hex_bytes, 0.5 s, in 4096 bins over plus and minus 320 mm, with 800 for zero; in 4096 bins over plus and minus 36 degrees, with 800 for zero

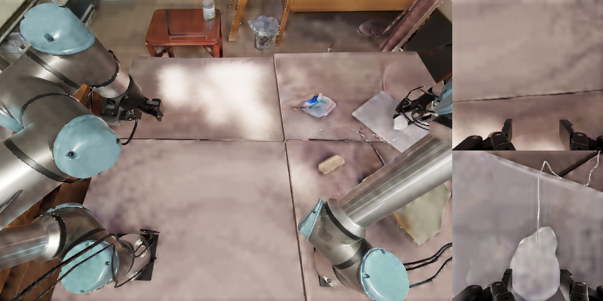R 819 708 491, 0 100 0, -83 0 56, 60. L -245 459 336, 2 98 21, -99 0 11, 61. Camera 756, -1 90 43, 100 1 0

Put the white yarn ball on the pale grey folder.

8038007AC8037FD7FE0138008008008008008004CB
